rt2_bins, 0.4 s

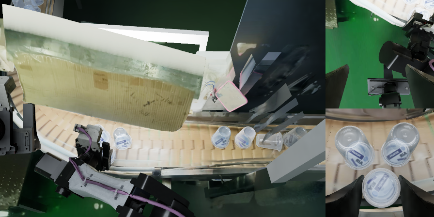R 348 133 71, 84 -29 -46, -31 -95 3, 51. L 274 273 311, 46 2 -89, 0 -100 -2, 87. Camera 45 -46 811, 52 -4 -86, -7 -100 0

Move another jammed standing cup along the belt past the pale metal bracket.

0 130 130 119 129 131 128 146 128 128 128 128 128 128 0
